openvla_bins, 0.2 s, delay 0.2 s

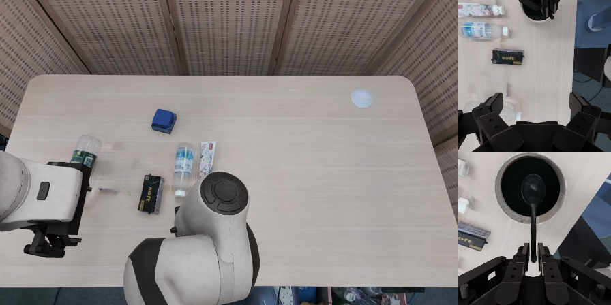R -111 210 631, -32 47 82, 37 86 -35, 12. L -272 112 479, 1 36 93, -1 93 -36, 85. Camera 808, 0 -37 -93

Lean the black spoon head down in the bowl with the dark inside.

128 131 138 119 106 138 0 128 128 128 128 128 128 255
